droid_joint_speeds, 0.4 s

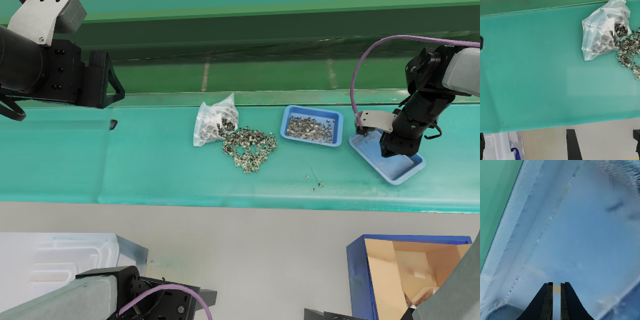R joints -5 124 91 -59 1 -73, 395 -263 34, -4 -1 -100, 93 -36 -4, 4. L joints 14 73 91 -79 5 12, 271 281 317, 48 3 -88, 1 -100 -2, 90. Camera 57 0 559, 46 14 -88, 16 -98 -8

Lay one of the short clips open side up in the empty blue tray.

[-0.02, 0.06, -0.06, 0.11, -0.02, -0.08, 0.99, 0.00, 0.00, 0.00, 0.00, 0.00, 0.00, 0.00]
